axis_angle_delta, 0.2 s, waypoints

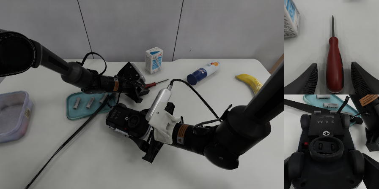R 233 -16 69, 50 72 -48, 86 -44 24, 80. L 440 -30 13, 40 -75 -53, -88 -47 0, 44. Camera 3 -15 465, 66 -2 -75, -2 -100 1

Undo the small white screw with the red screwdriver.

right gripper: 3.8
left position: 0.0 -0.1 0.5; rotation: -0.84 -0.54 -0.06 0.8; gripper: 4.4
